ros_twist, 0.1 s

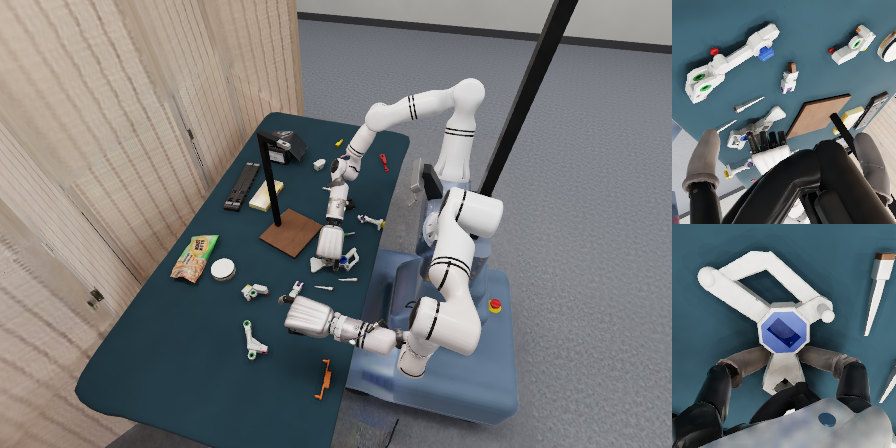R 309 90 6, 0 1 -100, -17 98 1, 25, tips 14 95 119, 4 120 150, -8 77 94, -25 82 78, -43 76 77. L 327 375 168, 30 -62 -73, 91 -4 41, 100, tips 29 68 141, 40 161 142, 34 76 79, 51 74 70, 61 81 51. Camera 133 785 1053, 15 -63 -76, -97 -24 0

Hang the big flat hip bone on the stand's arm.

right_twist: {linear: {x: 0.004, y: 0.005, z: 0.081}, angular: {x: 0.00, y: 0.00, z: 0.00}}
right_gripper: {position: 0.034}
right_thumb: {thumb_x: 0.000, thumb_y: 0.000, thumb_z: 0.000}
right_index: {index_x: 0.000, index_y: 0.000, index_z: 0.000}
right_middle: {middle_x: 0.000, middle_y: 0.000, middle_z: 0.000}
right_ring: {ring_x: 0.000, ring_y: 0.000, ring_z: 0.000}
right_little: {little_x: 0.000, little_y: 0.000, little_z: 0.000}
left_twist: {linear: {x: 0.000, y: 0.000, z: 0.000}, angular: {x: 0.00, y: 0.00, z: 0.00}}
left_gripper: {position: 0.100}
left_thumb: {thumb_x: 0.000, thumb_y: 0.000, thumb_z: 0.000}
left_index: {index_x: 0.000, index_y: 0.000, index_z: 0.000}
left_middle: {middle_x: 0.000, middle_y: 0.000, middle_z: 0.000}
left_ring: {ring_x: 0.000, ring_y: 0.000, ring_z: 0.000}
left_little: {little_x: 0.000, little_y: 0.000, little_z: 0.000}
